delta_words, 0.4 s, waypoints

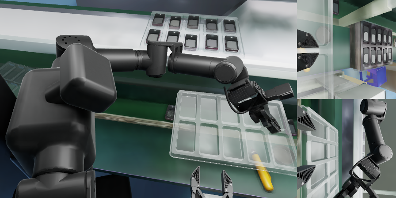R 195 656 299, 17 9 98, 98 0 -18, 71. L 483 695 484, 71 70 -13, -18 0 -98, 12. Camera 1016, 0 73 68, 100 1 0

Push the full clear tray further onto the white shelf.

R right 1 near 1 tipaway 0 close 1 L left 17 down 168 away 15 tipleft 1 close 12
